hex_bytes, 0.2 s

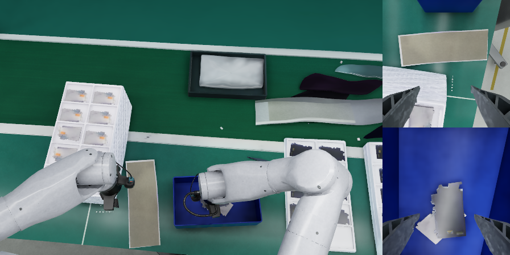R 58 1219 215, -1 100 1, -13 -1 99, 70. L -247 1043 211, 0 100 0, 4 0 -100, 67. Camera 1277, -1 93 38, 100 1 0

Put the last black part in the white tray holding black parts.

7F77FF80E80080080027F8008008008008008002E1
